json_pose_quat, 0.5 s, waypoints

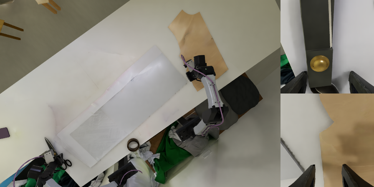R 348 -516 31, -15 0 -99, -8 -100 1, 32. L 393 590 14, 9 -5 -99, -16 -99 3, 52. Camera 651 -161 1159, -18 1 -98, -55 -83 9
{"right": {"position": [0.348, -0.516, 0.031], "rotation": [0.004, 0.996, -0.042, -0.076], "gripper": 0.032}, "left": {"position": [0.393, 0.590, 0.014], "rotation": [0.020, 0.995, -0.081, 0.047], "gripper": 0.052}}

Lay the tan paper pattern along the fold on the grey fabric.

{"right": {"position": [0.346, -0.513, 0.013], "rotation": [-0.005, 0.995, -0.041, -0.091]}, "left": {"position": [0.400, 0.596, 0.011], "rotation": [0.011, 0.995, -0.082, 0.060]}}
